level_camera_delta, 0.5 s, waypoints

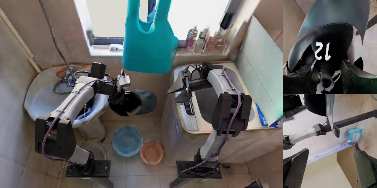R 164 676 459, -90 43 4, 43 90 -3, 87. L -74 703 468, 80 57 19, 21 4 -98, 39. Camera 1664, 1 82 57, 100 -1 0

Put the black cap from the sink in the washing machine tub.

R441528500499500501501 L500500500500500500461
